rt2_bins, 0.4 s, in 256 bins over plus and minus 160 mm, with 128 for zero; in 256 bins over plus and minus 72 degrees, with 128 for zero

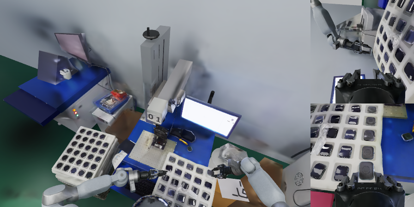R 416 -393 82, 15 52 -84, 97 -25 1, 40. L 367 -53 175, 21 -96 -17, -3 17 -98, 32. Camera -40 -18 1295, 68 4 -73, 5 -100 -1

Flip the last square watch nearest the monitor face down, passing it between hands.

0 128 126 122 126 129 123 255 128 128 128 128 128 128 172
